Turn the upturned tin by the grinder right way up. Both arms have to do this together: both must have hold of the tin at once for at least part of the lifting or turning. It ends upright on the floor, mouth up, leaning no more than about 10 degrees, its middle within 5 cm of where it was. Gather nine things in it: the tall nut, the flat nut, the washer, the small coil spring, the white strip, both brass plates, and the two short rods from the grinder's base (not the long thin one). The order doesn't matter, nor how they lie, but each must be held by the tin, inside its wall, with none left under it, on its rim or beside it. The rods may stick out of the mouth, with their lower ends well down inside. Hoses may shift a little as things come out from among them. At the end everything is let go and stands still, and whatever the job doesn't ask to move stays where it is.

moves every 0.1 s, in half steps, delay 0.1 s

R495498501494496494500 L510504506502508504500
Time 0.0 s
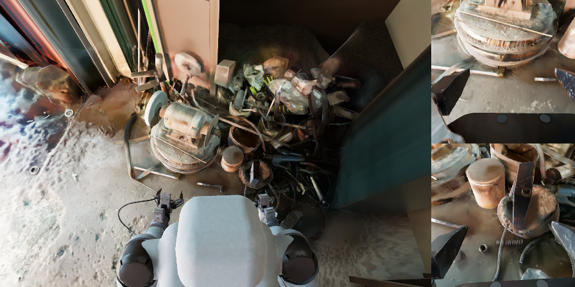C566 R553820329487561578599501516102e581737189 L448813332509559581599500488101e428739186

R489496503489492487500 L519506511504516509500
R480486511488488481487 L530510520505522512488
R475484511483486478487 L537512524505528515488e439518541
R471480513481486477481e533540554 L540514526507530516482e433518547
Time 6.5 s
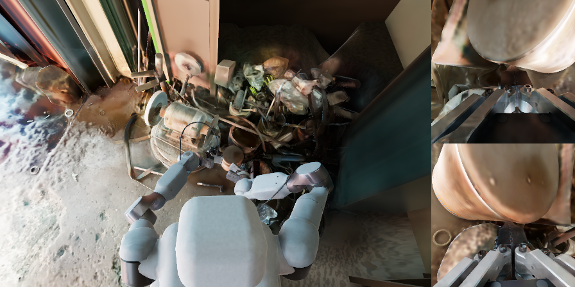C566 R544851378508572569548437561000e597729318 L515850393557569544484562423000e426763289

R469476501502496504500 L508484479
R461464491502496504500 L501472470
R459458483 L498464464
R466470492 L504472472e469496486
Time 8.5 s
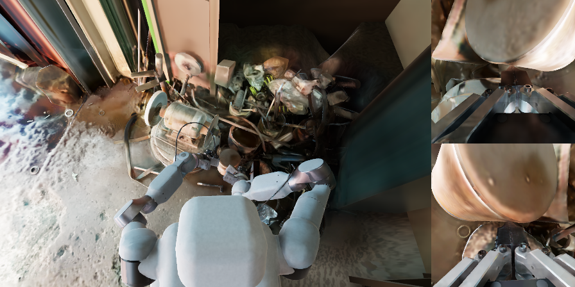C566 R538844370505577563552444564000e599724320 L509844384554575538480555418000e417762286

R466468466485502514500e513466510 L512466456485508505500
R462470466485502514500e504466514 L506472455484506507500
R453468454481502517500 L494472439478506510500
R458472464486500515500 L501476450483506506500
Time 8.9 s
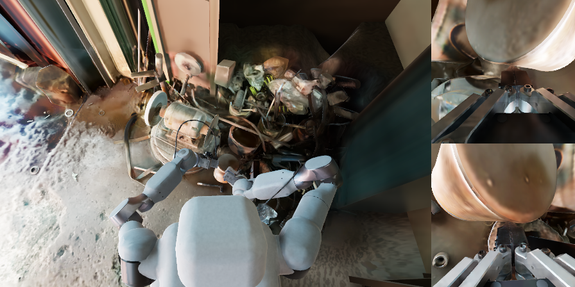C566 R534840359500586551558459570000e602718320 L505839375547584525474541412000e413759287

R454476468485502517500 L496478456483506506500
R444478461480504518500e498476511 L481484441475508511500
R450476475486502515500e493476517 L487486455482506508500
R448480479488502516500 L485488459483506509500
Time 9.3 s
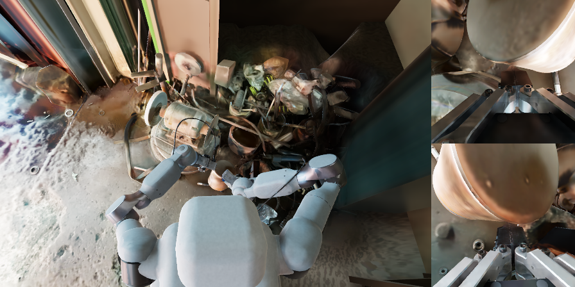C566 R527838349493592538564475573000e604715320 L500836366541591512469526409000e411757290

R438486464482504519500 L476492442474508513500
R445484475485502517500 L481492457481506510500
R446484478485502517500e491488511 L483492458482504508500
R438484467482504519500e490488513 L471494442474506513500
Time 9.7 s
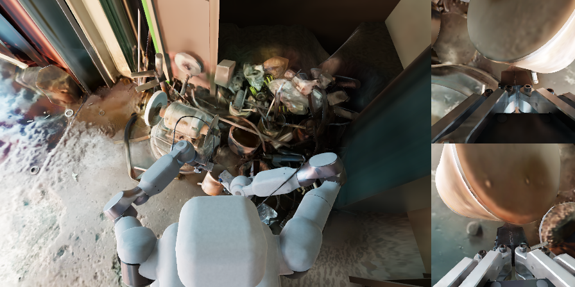C566 R518837339484596524568493573000e604713321 L492835358531595497464509407000e408753295

R447482480488502516500 L480494456481506510500e483466534
R444484481488504516500 L479496457483506509500e477460535
R433484475484506519500 L461498447478508515500
R441488482488504516500 L472498453480506511500
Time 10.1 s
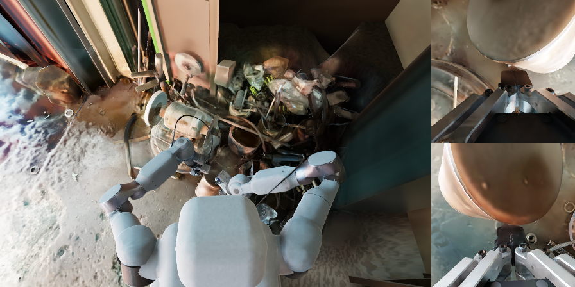C566 R509836330475596512570510571000e602713323 L483834350521596483461492408000e405747300

R442492485488504516500 L473502459483504509500
R431494479487506518500e478512510 L463502453481506510500e482464527
R434494482491506516500e477512512 L465502457481504510500e481456533
R431494488491506516500 L460504461484506512500
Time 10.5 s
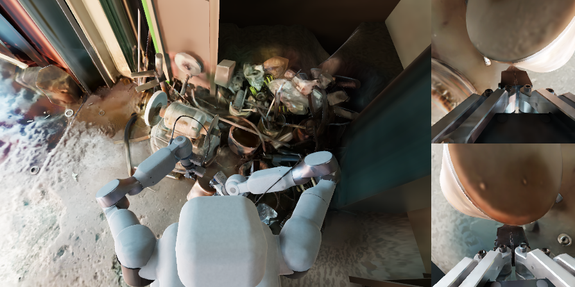C566 R500837324468595503570522568000e600716323 L475835345514595473460481410000e403743303

R427498483488508516500 L457506454482508511500
R429496487491508516500 L458506457483506509500
R431496488491508516500 L459506460483506509500e491468523
R426498485490508517500 L454506455482506511500e491456532
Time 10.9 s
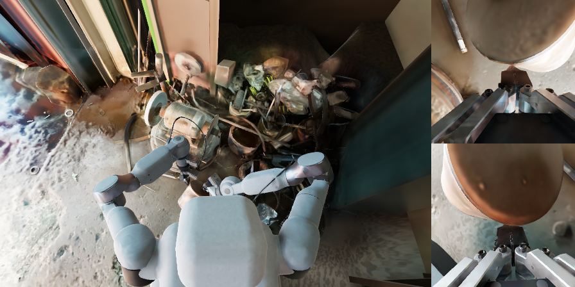C566 R488839316459591494570535562000e594721324 L464836338504593463459467415000e401737307

R428496488490508517500 L454506459484506512500
R430498489490508517500 L455506458482506511500
R426500487490508517500 L453506457481506512500e503464530
R432498490491508516500 L459504460484506512500e504466528
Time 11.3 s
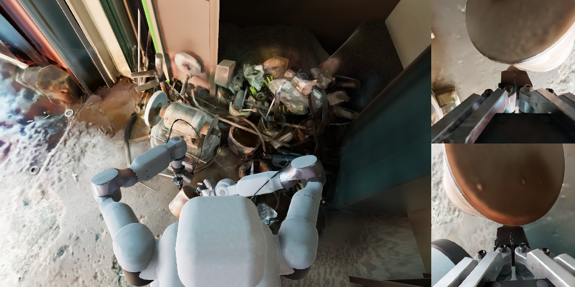C566 R475840308450586487568548555000e590728323 L452838331494588453460455420000e401731311

R439502497492508514500e483542481 L464512467485506510500
R442510496492510514500e484546477 L466518466485506510500
R461522507493508512500 L486528476487504506500
R481528521498506508500 L503532490491502504500e541500529
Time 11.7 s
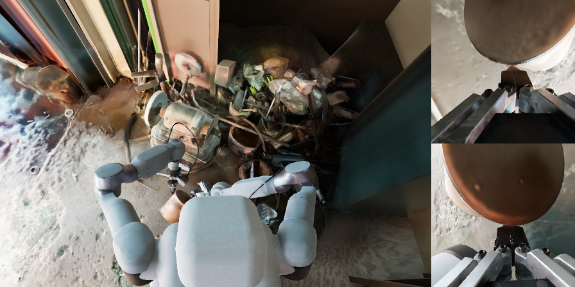C566 R467843304444581483567556549000e587735320 L445841328486584448460447425000e403728315

R504534537502504504500 L522538501e551502532
R508534542504502505500 L526538506
R515534546 L533538510
R515530541 L534536506
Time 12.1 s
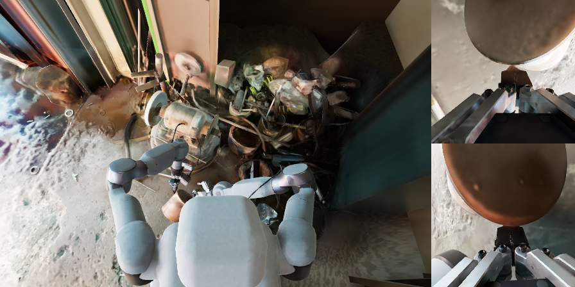C566 R469851308442579483565558548000e586737319 L448849332483583447460445426000e413729321

R509518533 L525526496e543502518
R503514530 L524520495e537496519
R500510532 L520516498
R502510532 L526516499
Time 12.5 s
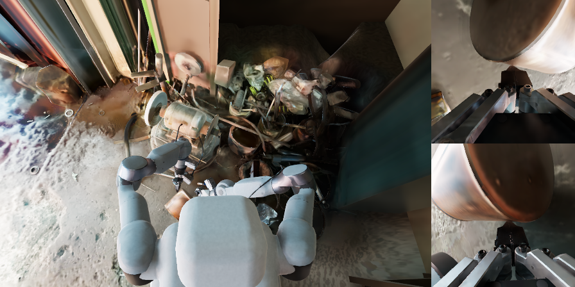C566 R472856311442580483566558548000e586738318 L450853334483583447461445426000e421731323

R499506525 L525516494
R496502519 L520510489
R494500518 L520510489e523496509
R494500518 L522510490e528496512
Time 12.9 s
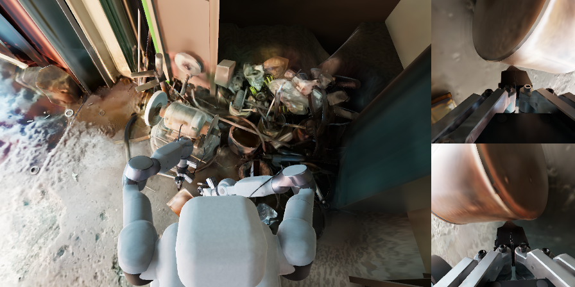C566 R474858313442580483566558548000e585738318 L451856336484583446461445426000e426732324

R494502522 L521510496
R496502523 L524510495
R497502521 L522508490
R496500519 L518506485
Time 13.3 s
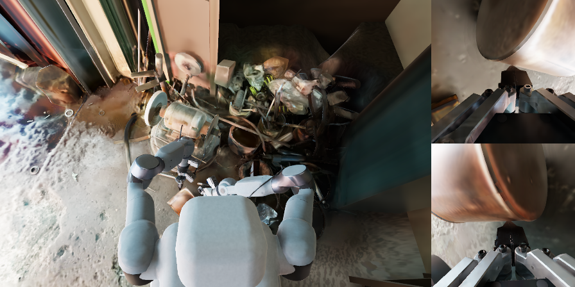C566 R474859314442579483565559548000e585738318 L453857338483583446461444426000e430732326

R496498519 L518504485
R494498518 L518502485
R494498518 L519502483
R494496518 L519502483
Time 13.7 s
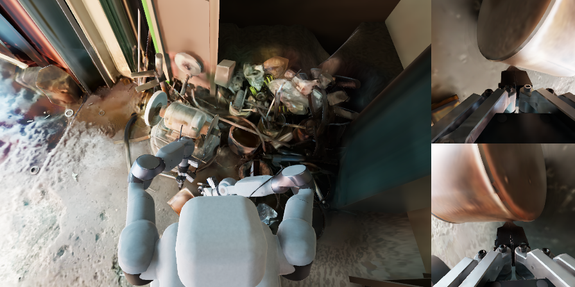C566 R474860314442579483566559548000e586738318 L453858338483583446461444426000e430733325

R494496518 L518502485
R494496518 L518502485
R494496518 L519502483
R494496518 L519502483
R494496518 L518502485
R494496518 L518502485
R494496518 L519502483
R494496518 L519502483
R501496510 L511502490
R509496505 L505502496
R523484497 L497500501500500496500
R534472490 L490498506506502494500
R543458493501502498500 L484494504512506491514
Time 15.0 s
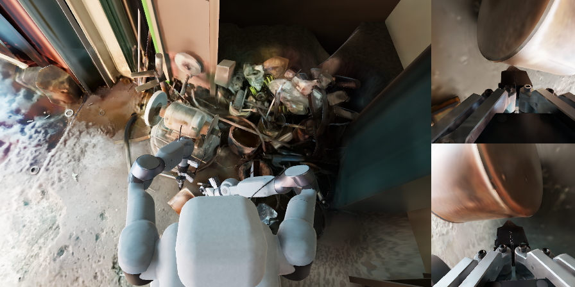C566 R477858314441579485566558548000e589737317 L452858338485583447459446427000e429732325

R547448499502502497500 L485490498516508488507
R536452502 L492490491511508490500e445458503
R537456508504504493514 L495488485512510488500e447456499
R547454516507510488508 L491488488517512487500
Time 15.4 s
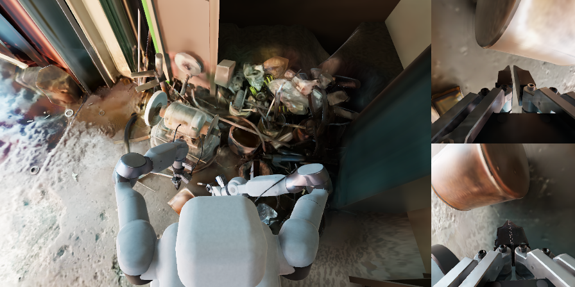C566 R487849315443581487569555548001e599730316 L449857339489589457452457423005e417725325

R541452517508510491506e546472481 L487488483517510487500
R537454524512510488505e540478479 L495488481518510485505
R544458528512512484506 L497486482520512486505
R536460526511512485500 L490486481516510488500
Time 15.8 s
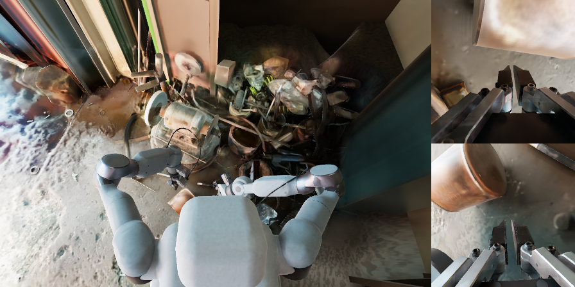C566 R497842320452588498578544545010e607724313 L446855338495596471443473422006e403718321

R538460529514514485508 L495486481517510487500
R543460530515514483507 L493488484520510486500
R538462527512512484505 L492488482517510487500
R537462528512512484509 L495488481515510486507
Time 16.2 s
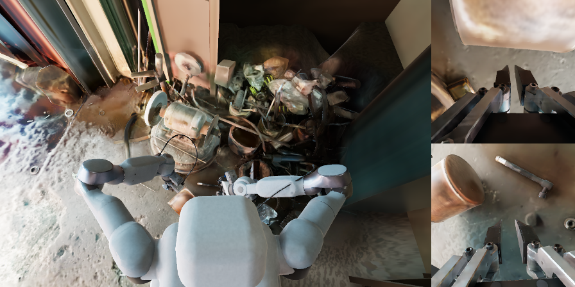C566 R507835327465593511587529540019e611720312 L444853336502599485435490424008e392712314

R544460532515514483508e517494487 L493486484518510485507
R540464530514514485505e515498486 L489488482517510487505
R539466525513514486508 L492488482517510487505
R544464528513514482508 L493488484520510486500
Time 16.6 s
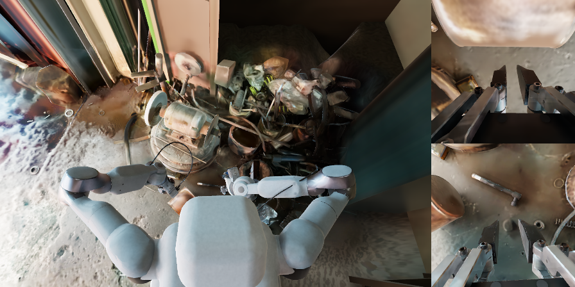C566 R516828334479595523594513533027e613718311 L442851335511599499429507430015e382708306

R541466529512512484505 L492490482516508488500
R537462531514512485509 L491490479515510486500
R545462531513514482508 L492488482519512483500e460490437
R532468525511512485505 L484494479516508488500e468494444
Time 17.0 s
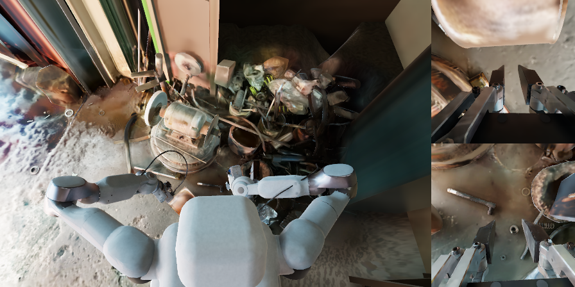C566 R528820341497594534597495522039e613716312 L439848333523596514425526439018e374705295

R527472525512510488505 L492490477518506485507
R532472525512510488500 L494486478524508479507
R519480516507506492500 L483492458522502478508
R501492505 L485494454522498478505
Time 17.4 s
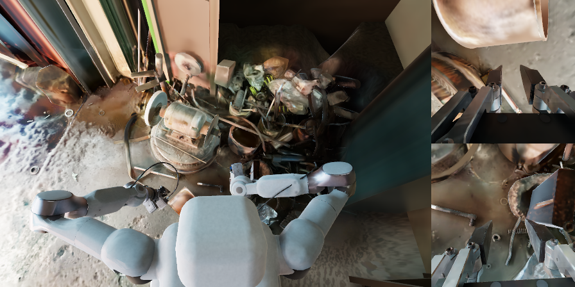C566 R534816345507591540598486515044e612716313 L439846331535590526427544448024e369703285

R496498500 L488494449521494475507
L487496446521492473505
Re495482513 L482498443520492474507
Re495478516 L482500443520490474505
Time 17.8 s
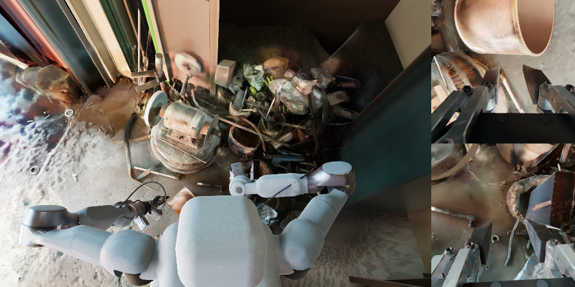C566 R533815345507591540598486514044e611715314 L438843322553572545442569457031e366704275

L483500446520490474507
L482502443520492474505
L487502446521492475507
L490506450518492478505
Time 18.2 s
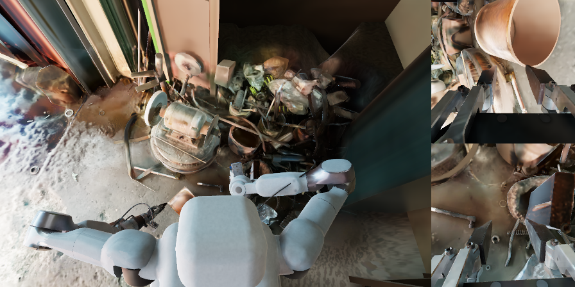C566 R533815346507591541598486515044e611713315 L437840314562554557459584465038e367710272

Re494476515 L493508468510496487500
Re492474518 L499508478511498490500e513542486
R502498504 L508502486515496486500e518550485
L509506480513496486500
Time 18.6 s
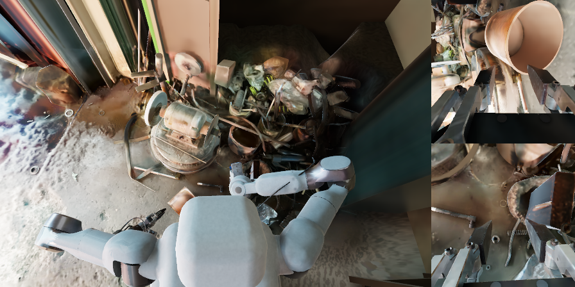C566 R533815346507591541598486515044e610711317 L438840308566539564471592474041e370720271

L503506488507498492500
L502506492505498496500
Re491476516 L507504495507498495500
Re490476517 L513504494507500495500
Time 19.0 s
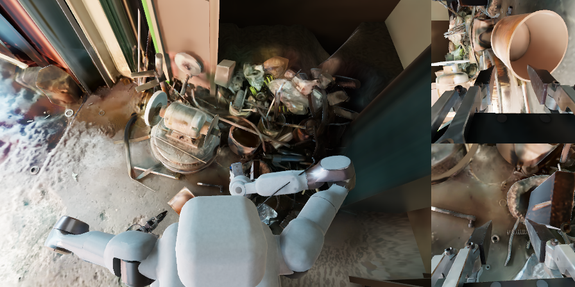C566 R533815345507591540598486515044e610711317 L440840305568531567478595479041e373728270

R498498503 L509506496506500494500
L505504499505498496500e507518481
L501504498e499508481
L496502500
